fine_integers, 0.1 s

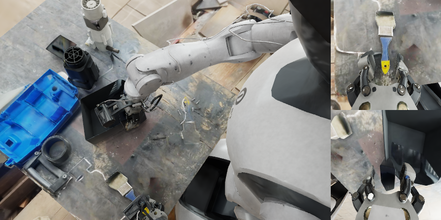R 444 -15 90, 23 31 -92, 81 -59 0, 75. L 269 226 20, 72 -26 -64, -33 -94 0, 55. Camera 165 254 984, 17 -37 -92, -91 -41 0
44389,-1494,8976,-25999,-13196,-5233,7534,26861,22586,2043,26841,-4584,12507,5487

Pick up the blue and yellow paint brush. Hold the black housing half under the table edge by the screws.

44389,-1494,8976,-26013,-13190,-5215,3351,26882,22584,2052,26842,-4591,12522,1213
